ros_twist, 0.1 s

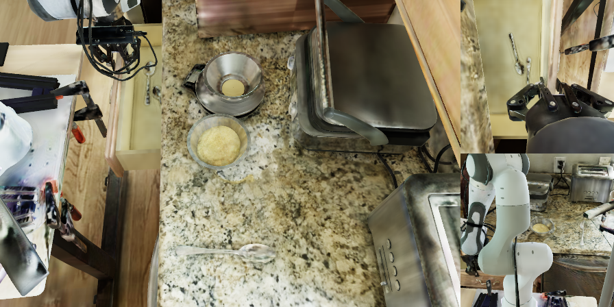R 245 253 -72, 0 -21 -98, -100 0 0, 32. Camera 498 -462 755, 4 46 -89, 100 -6 1

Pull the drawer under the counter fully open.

twist: {linear: {x: -0.073, y: 0.000, z: 0.000}, angular: {x: 0.00, y: 0.00, z: 0.00}}
gripper: {position: 0.000}
